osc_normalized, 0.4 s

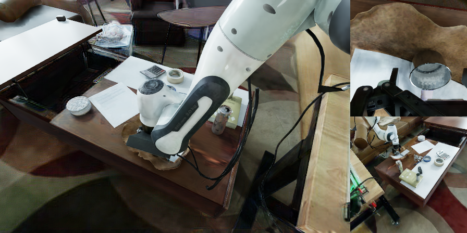R 583 248 33, -1 0 -100, 95 31 -1, 88. Camera 331 504 673, 36 -54 -76, -81 -59 4

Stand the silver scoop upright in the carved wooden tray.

[-0.001, -0.001, 0.306, 0.000, 0.000, 0.000, -1.00]
